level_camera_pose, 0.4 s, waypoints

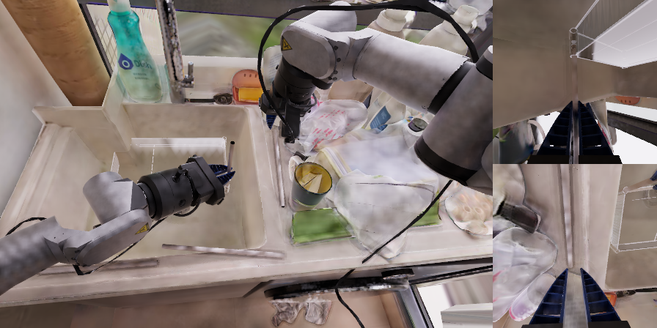R 138 480 451, -1 99 16, -100 -1 -1, 21. L 20 520 317, 68 44 59, -62 -8 78, 8. Camera 507, 10 83 55, 99 -12 0
R535620363499599516400499499021 L505630329568544559438492578008

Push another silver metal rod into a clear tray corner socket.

L503635328566548558438492578000
